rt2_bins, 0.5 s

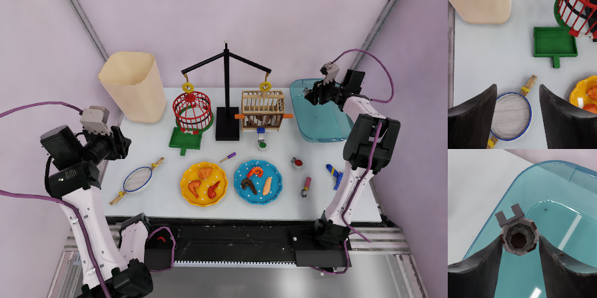R 583 -346 136, 78 48 -41, 51 -86 -4, 38. L 249 354 285, 90 -11 -42, -12 -99 0, 45. Camera -123 9 849, 51 3 -86, 1 -100 -3

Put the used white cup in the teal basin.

0 162 103 116 126 128 91 255 128 128 128 128 128 128 118
